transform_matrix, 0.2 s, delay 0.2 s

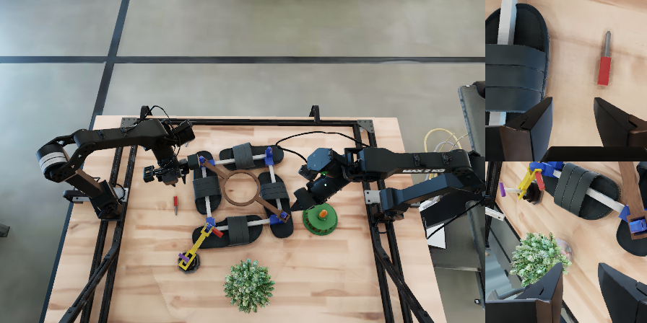R -40 -137 213, -31 61 -73, 44 -59 -68, 25. L 84 230 83, -32 -17 -93, -26 96 -9, 30. Camera -294 14 1054, 43 0 -90, 1 -100 0
right matrix: 0.840 0.442 -0.315 -0.040 0.536 -0.585 0.609 -0.137 0.085 -0.680 -0.728 0.213; gripper: 0.025
left matrix: -0.912 -0.258 -0.319 0.084 -0.211 0.962 -0.174 0.230 0.352 -0.091 -0.932 0.083; gripper: 0.030

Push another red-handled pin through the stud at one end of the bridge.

right matrix: 0.840 0.442 -0.315 -0.040 0.536 -0.585 0.608 -0.137 0.084 -0.680 -0.728 0.213; gripper: 0.026
left matrix: -0.914 -0.097 -0.395 0.075 -0.007 0.975 -0.223 0.265 0.406 -0.201 -0.891 0.075; gripper: 0.031
